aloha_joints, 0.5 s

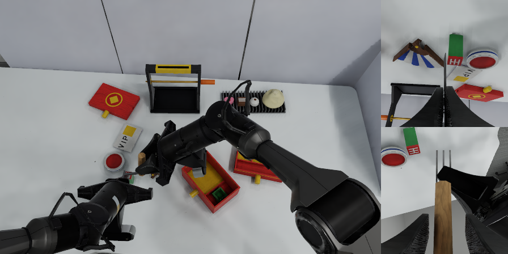R joints 35 113 -84 57 57 101, 282 82 182, -16 77 -62, -97 0 26, 35. L joints -55 85 -32 71 33 67, 262 134 109, 64 -5 -76, 0 100 -6, 2. Camera 11 -37 827, 50 2 -87, 5 -100 0
[-0.954, 1.487, -0.565, 1.244, 0.571, 1.172, 0.02, 0.613, 1.973, -1.464, 0.999, 0.987, 1.771, 0.35]

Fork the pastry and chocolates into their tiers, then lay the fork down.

[-0.954, 1.487, -0.565, 1.243, 0.571, 1.172, 0.00, 0.625, 1.987, -1.461, 1.006, 0.957, 1.756, 0.35]
